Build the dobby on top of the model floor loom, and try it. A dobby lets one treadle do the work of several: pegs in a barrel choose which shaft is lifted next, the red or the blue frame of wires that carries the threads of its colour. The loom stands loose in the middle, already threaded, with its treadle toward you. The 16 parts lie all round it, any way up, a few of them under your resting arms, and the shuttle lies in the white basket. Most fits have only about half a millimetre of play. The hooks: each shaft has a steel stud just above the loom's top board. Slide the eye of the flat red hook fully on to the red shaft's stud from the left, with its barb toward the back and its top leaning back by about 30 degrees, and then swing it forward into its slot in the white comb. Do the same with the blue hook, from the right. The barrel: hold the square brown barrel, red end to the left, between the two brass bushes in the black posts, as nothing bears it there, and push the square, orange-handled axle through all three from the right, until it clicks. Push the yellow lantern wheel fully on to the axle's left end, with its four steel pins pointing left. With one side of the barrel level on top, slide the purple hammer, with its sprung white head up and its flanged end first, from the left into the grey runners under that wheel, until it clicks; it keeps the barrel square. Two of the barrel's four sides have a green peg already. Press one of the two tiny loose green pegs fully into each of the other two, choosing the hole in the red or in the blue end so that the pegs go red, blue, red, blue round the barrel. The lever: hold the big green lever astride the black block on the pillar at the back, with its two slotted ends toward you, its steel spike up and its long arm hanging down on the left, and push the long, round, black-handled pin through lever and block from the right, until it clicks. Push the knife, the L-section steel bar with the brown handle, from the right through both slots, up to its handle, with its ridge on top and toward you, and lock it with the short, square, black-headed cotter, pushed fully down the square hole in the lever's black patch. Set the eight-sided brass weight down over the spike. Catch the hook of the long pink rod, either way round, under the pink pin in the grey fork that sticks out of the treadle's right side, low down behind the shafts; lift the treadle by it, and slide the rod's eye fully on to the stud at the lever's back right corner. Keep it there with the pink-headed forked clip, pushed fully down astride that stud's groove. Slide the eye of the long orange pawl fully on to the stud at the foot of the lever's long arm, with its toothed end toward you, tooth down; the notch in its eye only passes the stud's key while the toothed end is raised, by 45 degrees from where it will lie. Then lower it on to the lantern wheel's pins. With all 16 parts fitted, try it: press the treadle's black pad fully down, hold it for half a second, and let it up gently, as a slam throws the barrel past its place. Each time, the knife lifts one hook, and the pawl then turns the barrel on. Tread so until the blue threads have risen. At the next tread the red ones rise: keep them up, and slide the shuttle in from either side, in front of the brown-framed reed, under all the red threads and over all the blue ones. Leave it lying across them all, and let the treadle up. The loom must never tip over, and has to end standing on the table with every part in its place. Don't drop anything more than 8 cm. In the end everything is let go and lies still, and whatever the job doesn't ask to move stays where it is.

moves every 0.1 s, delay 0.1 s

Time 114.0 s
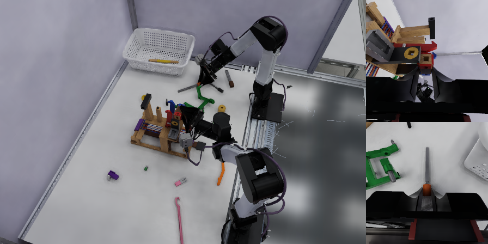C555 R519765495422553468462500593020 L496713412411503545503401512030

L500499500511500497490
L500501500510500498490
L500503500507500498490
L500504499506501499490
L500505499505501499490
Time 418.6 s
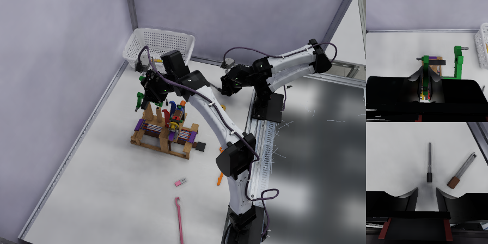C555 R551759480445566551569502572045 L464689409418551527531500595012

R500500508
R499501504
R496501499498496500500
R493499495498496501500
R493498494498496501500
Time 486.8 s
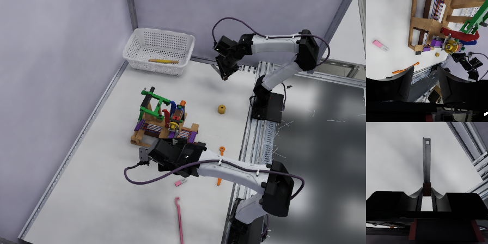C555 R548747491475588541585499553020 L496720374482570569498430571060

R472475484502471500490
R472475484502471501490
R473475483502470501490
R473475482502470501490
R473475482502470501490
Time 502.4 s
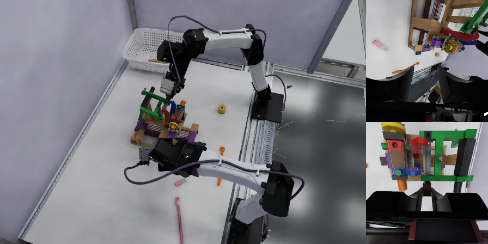C555 R484714430465584459408475529020 L496720374482570569498430571060

R499501497
R499501498
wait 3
R500500499
R500500498
R499500498
R499501497
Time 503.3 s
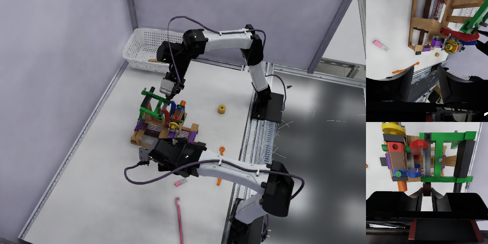C555 R484714429465584459408475529020 L496720374482570569498430571060

R499501497
R500500498
R500500498
R499500498
R499500498
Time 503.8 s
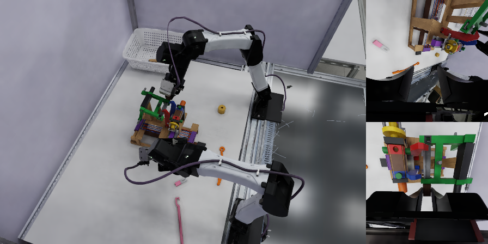C555 R484714428464584459408475529020 L496720374482570569498430571060

R499500498
R500500498
R500500497
R500501498
R500501498
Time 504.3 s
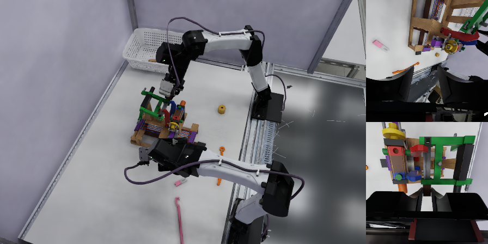C555 R483714427464584459408475529020 L496720374482570569498430571060

R499501498
R499501498
R499501498
R499500498
R499500498
hold
R499501498
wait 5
R500500500
hold
hold
hold
R500500500500500500525
R500500500500500500525
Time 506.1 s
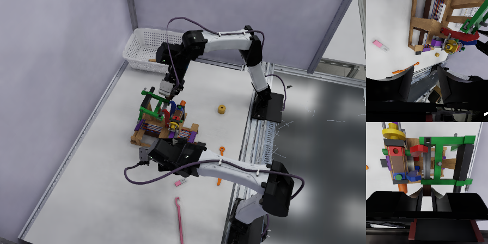C555 R483714427465584459408475529020 L496720374482570569498430571060

R500500500500500500523
R503501504
R506496510501502498500
R509491513501502497500
R511485515501502497500
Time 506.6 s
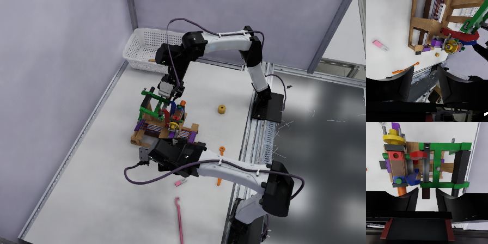C555 R482714426463583458408474528044 L496720374482570569498430571060

R514480516
R512485514
R512494512501501496500
R511499509501500496500
R509499507501500497500
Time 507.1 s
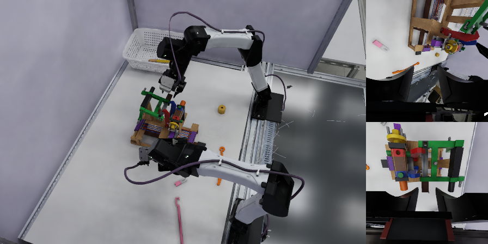C555 R484709428463583459408473529044 L496720374482570569498430571060

R508499507
R508499507
R507498506
R506497504
R504496502
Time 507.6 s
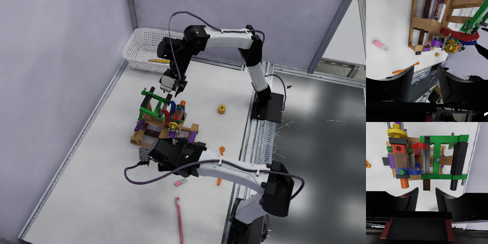C555 R485710429465584460408475529044 L496720374482570569498430571060

R502495500
R501495500
R500495500
R500495500
R500495500
R499495500
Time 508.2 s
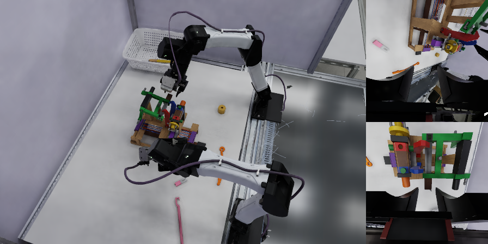C555 R486710429466585460407477529044 L496720374482570569498430571060

R499496500
R499498500
hold
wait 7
R502491509499502500500
R506484518499504499500
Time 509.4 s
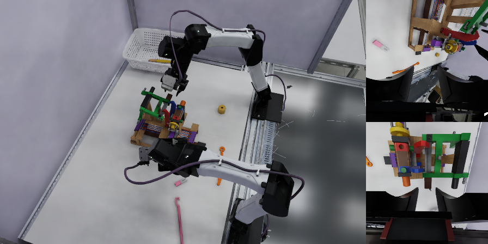C555 R486709430465584459407476529044 L496720374482570569498430571060

R508487532499510496491
R512498541500514492491
R513509533500513489494
R512519531500516487500
R512526531499519486500
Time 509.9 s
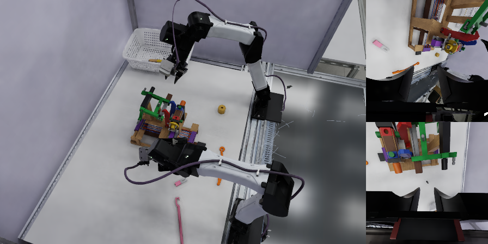C555 R485703442459583463412475541035 L496720374482570569498430571060

R511533534499523485500
R509537535499525484500
R502538536499527487500
R499539532500528488500
R498544527500528488500
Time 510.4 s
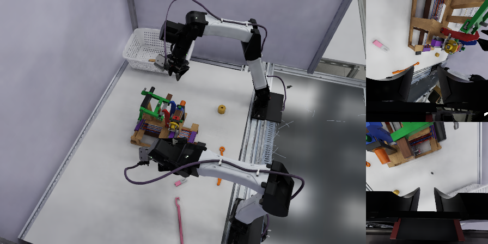C555 R488712454463588469422488561035 L496720374482570569498430571060

R496544525500528489500
R493549522500528490500
R492554520500529490500
R493546514501522492500
R491549509501520492500
